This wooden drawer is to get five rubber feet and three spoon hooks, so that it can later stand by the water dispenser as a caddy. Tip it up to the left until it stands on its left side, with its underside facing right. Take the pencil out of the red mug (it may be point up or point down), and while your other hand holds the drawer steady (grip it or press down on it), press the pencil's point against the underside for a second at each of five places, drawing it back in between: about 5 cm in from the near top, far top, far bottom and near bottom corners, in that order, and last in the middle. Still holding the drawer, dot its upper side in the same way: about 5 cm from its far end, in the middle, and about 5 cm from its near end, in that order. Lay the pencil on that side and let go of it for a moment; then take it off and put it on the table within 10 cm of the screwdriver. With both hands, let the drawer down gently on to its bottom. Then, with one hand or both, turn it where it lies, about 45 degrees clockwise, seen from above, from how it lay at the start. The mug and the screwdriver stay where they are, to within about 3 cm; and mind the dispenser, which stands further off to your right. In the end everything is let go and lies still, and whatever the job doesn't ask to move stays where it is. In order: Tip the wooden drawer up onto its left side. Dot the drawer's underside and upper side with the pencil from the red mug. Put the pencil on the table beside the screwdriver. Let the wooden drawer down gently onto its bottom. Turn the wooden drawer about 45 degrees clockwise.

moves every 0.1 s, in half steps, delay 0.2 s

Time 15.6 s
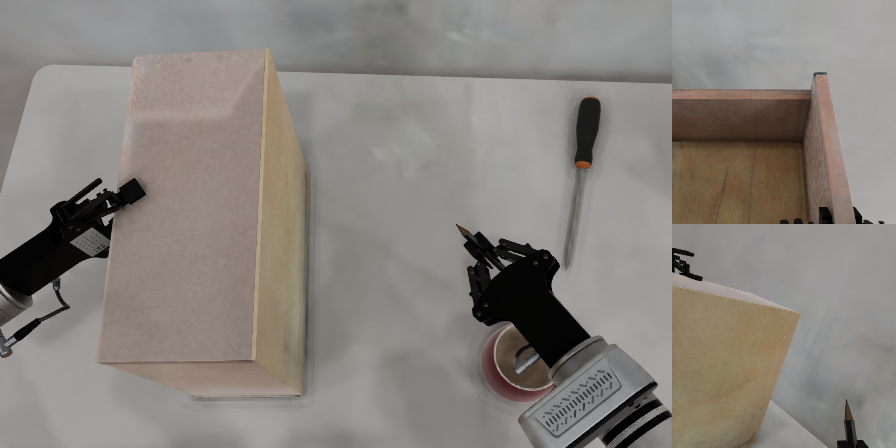C569 R515659303444524579567457560006e589635193 L441643314581498558498400499016e398626223

R423494463530458457494 L505504487
R422494461530458457494 L505504487
R420492462530460457494 L505504487
R418492462528464457494 L505504487
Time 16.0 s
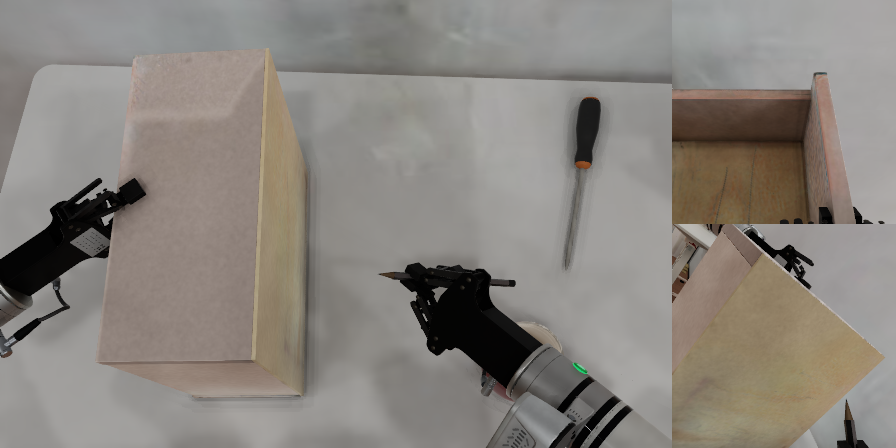C569 R497658294429530563524425562006e594635206 L441643314581498558498400499016e398626223

R432488478517478476494 L505504487
R447490489507490492494 L505504487
R467496497 L505504487
R477496499 L505504487
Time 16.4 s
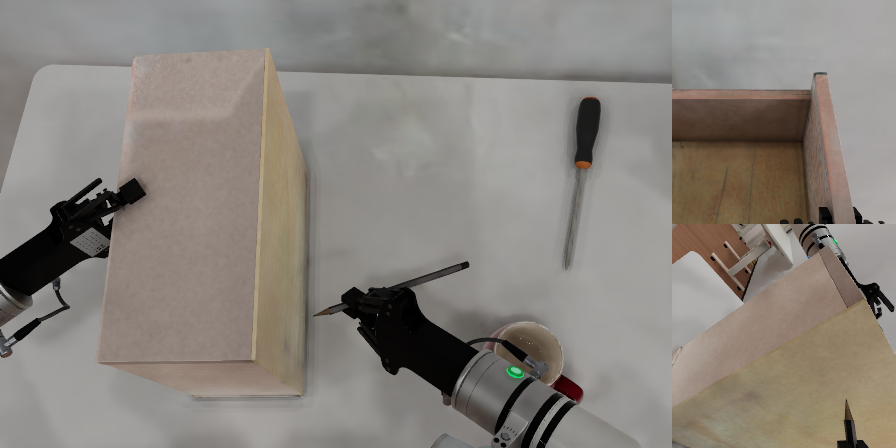C569 R485658290425535557503417555006e592637214 L441643314581498558498400499016e398626223

R487496499 L505504487
R493498497 L505504487
L505504487
L505504487
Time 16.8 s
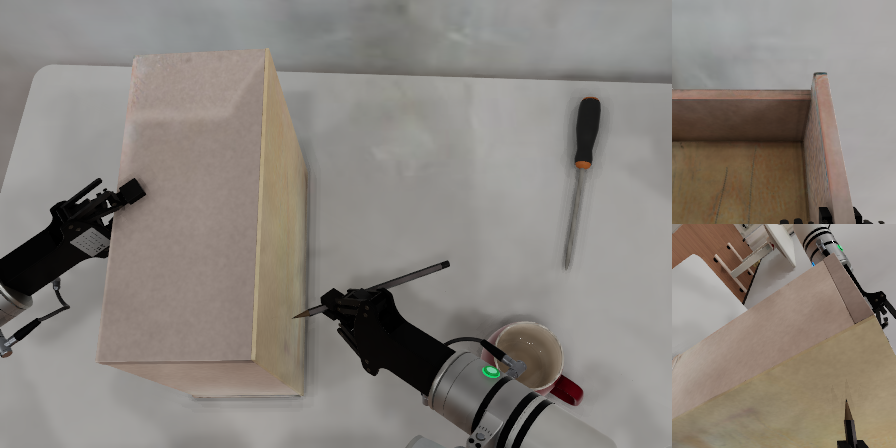C569 R483657290425535556503417555006e588639215 L441643314581498558498400499016e398626223

L505504487
L505504487
L505504487
L505504487
L505504487
R494498501 L505504487
R488498503 L505504487
R488498503 L505504487
R490500502 L505504487
R490500502 L505504487
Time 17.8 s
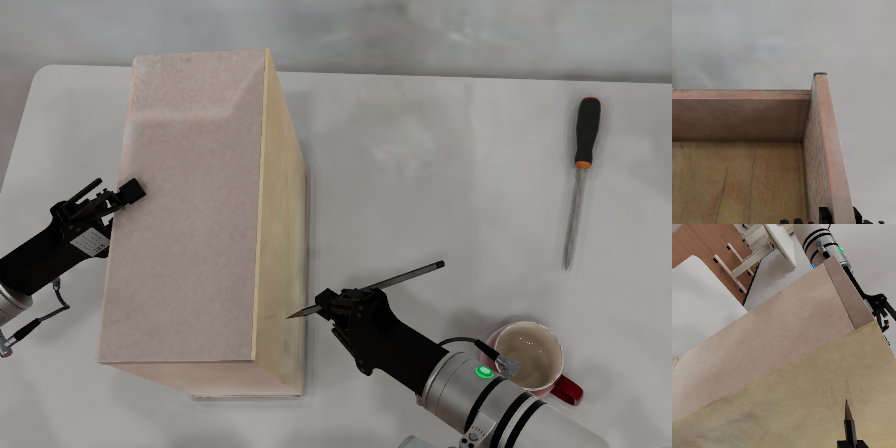C569 R481657290425535556503417555006e587639215 L441643314581498558498400499016e398626223

R490500500 L505504487
R490500500 L505504487
R492500500 L505504487
R494500499e501500512 L505504487
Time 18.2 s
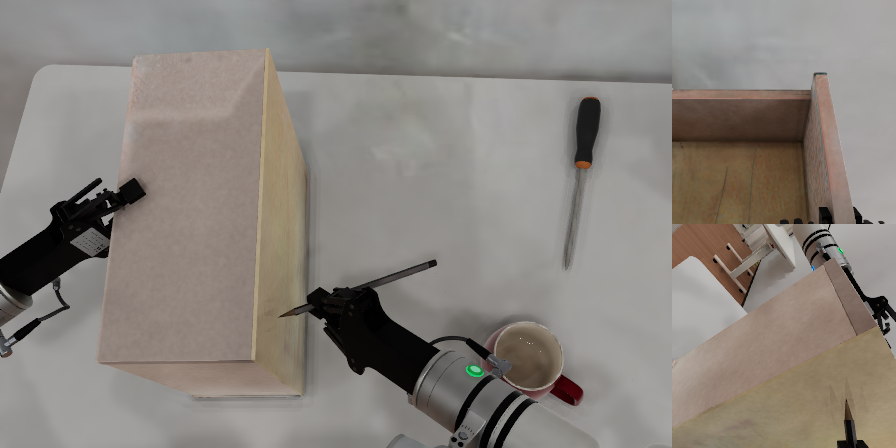C569 R479657290425535556503417555006e585640216 L441643314581498558498400499016e398626223

R494502499e501498512 L505504487
R494502501 L505504487
R494502501 L505504487
R492500502 L505504487
